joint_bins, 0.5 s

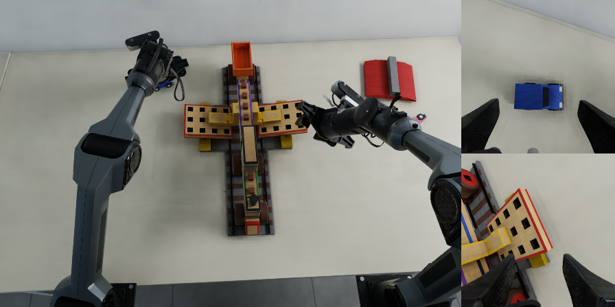R joints 10 105 -60 37 28 10, 399 -173 80, 40 34 -85, -40 -77 -50, 58. L joints -13 146 -127 18 55 -41, 589 221 59, 47 18 -87, 34 -94 -1, 95. Camera -25 34 827, 43 -1 -90, -3 -100 0

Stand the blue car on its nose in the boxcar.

128 128 128 128 128 128 149 128 138 126 130 121 125 246
